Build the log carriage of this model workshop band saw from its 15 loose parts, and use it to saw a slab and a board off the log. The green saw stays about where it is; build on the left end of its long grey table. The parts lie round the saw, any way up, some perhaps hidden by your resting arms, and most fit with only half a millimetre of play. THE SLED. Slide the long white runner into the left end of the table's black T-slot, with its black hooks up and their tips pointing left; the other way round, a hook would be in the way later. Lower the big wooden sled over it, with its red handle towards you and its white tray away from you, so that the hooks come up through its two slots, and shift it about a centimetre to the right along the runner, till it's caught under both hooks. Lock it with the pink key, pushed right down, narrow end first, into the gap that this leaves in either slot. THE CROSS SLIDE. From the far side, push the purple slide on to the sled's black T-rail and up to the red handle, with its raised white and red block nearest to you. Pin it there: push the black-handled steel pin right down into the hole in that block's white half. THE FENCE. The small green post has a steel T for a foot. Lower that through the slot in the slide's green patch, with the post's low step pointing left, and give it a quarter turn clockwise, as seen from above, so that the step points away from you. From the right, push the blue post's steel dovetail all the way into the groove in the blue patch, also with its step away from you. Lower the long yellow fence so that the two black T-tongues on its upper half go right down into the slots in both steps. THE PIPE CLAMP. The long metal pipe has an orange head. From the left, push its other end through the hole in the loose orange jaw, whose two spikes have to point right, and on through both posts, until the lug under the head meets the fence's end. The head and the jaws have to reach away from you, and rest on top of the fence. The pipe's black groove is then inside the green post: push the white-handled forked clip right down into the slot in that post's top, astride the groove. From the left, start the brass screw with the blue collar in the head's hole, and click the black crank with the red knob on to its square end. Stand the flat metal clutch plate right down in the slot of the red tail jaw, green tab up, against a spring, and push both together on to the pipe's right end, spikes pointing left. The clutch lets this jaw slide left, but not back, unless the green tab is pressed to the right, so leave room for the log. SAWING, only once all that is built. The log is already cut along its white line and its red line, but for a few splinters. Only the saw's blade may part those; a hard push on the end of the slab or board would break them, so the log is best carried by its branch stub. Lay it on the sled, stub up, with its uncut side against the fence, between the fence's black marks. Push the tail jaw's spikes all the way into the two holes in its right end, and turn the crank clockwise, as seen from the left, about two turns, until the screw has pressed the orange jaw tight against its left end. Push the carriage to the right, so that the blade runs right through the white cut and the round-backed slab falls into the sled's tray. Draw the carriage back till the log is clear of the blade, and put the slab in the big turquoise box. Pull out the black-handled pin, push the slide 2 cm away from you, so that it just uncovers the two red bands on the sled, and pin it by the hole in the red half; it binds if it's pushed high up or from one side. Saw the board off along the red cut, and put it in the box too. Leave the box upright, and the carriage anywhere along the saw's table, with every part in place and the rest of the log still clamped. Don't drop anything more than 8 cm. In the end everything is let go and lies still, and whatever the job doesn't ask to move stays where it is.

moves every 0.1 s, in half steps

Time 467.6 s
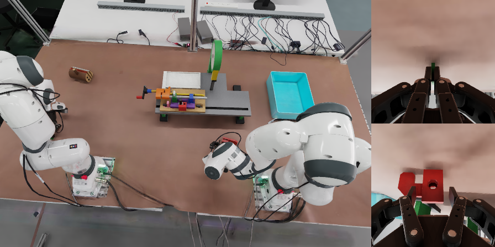C567 R564770335534570563407517531057e597619286 L296778345489570430599499484005e351630346

R504512510
R504512510
R502510510
R500508508
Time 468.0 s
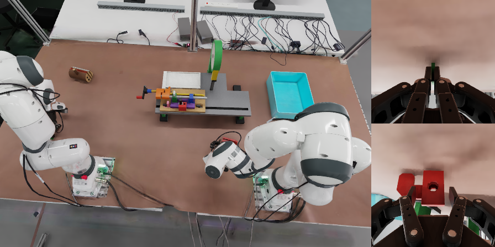C567 R565772337534570563407517531057e596620287 L296778345489570430599499484005e351630346

R500506504
R498504502
hold
hold
hold
